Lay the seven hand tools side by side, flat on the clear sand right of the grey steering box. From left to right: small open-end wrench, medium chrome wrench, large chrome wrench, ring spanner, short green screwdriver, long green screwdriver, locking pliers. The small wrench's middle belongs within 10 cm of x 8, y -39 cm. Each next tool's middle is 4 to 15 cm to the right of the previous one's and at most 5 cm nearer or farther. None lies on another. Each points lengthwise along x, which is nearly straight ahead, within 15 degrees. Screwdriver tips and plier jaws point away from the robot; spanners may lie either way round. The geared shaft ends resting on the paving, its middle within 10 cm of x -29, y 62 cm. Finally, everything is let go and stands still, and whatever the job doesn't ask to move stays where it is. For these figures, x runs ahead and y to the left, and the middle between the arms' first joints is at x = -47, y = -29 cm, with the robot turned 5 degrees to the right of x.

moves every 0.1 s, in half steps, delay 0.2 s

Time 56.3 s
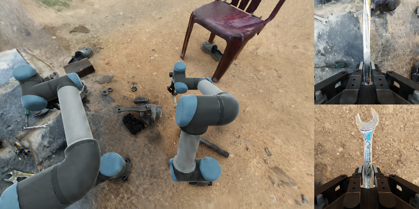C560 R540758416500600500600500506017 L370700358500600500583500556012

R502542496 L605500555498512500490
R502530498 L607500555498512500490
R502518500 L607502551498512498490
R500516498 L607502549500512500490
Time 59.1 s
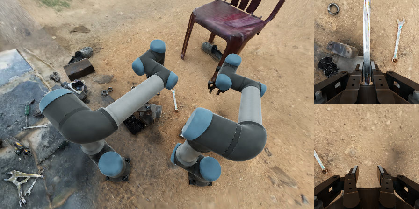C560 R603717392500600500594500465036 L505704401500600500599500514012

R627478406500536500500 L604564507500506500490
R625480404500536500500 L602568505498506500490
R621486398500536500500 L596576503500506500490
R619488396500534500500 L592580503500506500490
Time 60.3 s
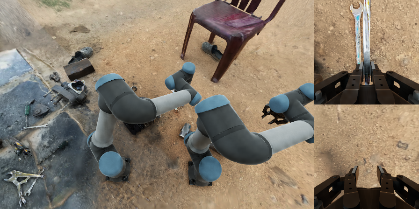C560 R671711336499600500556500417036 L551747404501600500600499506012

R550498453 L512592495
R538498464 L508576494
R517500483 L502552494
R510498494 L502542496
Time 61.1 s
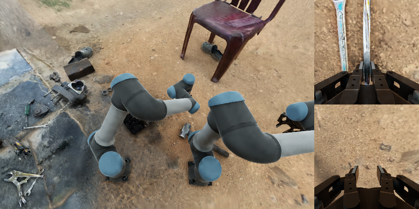C560 R683711326499600500553500415036 L555767404501600500600499506012

L500512496
L500512496
L500510496
L500510496
L500506496
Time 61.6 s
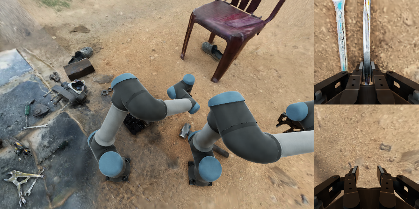C560 R683710326499600500553500415036 L555768403501600500600499506012

L500504498
hold
hold
hold
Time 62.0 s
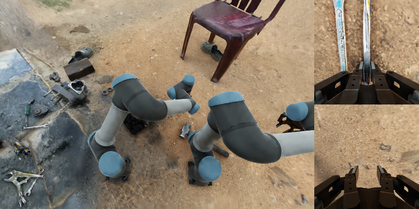C560 R683710326499600500553500415036 L554769403500600500600500506012

hold
L500500500500502500519
L500500500500502500519
L500496500500500500519
L500494500500500500511
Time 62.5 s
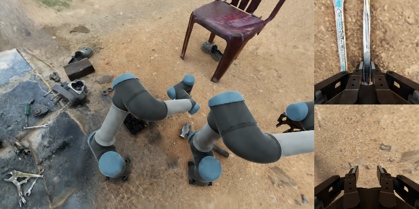C560 R683710326499600500553500415036 L554769403500600500600500505016

L498472500
L498450500
L492408502
L486384503
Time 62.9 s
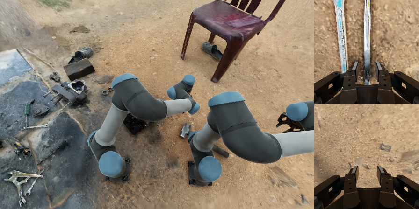C560 R683710326499600500553500415036 L554767403500600500600500505031

L466354506500496500500
L448344507500494500500
L426342508500490500500
L414348506502490498500
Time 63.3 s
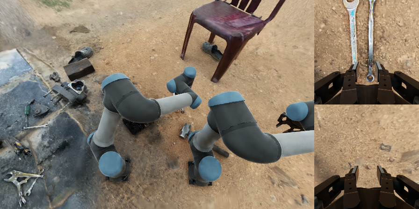C560 R683710326499600500553500415036 L550747403499600499600501506031

L396360505502486498500
L384370506502486498500
L368386503500484500507
L360398501500484500507
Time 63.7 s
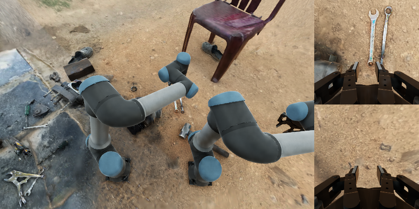C560 R683710326499600500553500415036 L535722403500600499599500513031

L350416495500484500508
L343430492502484500500
L337452486502482500505
L333468482502480500500
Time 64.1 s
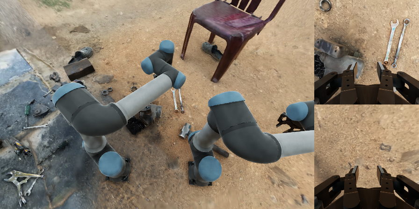C560 R683710326499600500553500415036 L510705403500600499597501522039

L331484478500480500506
L331492474500480500500
L332496468500480500506
L332496462500480500500
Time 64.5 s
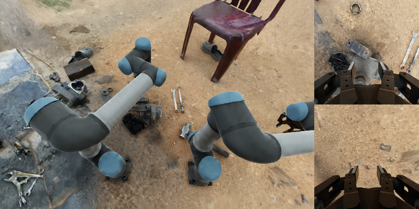C560 R683710326499600500553500415036 L481700400500600500594500534045

L334496456500480500506
L336496454500478500500
L337498448500478500506
L339498444500478500500
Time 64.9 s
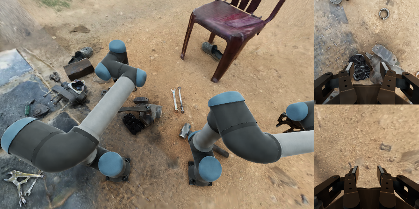C560 R683710326499600500553500415036 L451700394500600500589501546051

L341500436500478500507
L344500432502478500500
L346504426500478500506
L350506423500478500500
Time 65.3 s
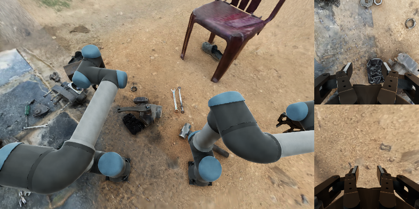C560 R683710326499600500553500415036 L423700384500600500582501558057

L352508417500478500506
L354508413502478500500
L357512407500480500507
L361514405500480500500
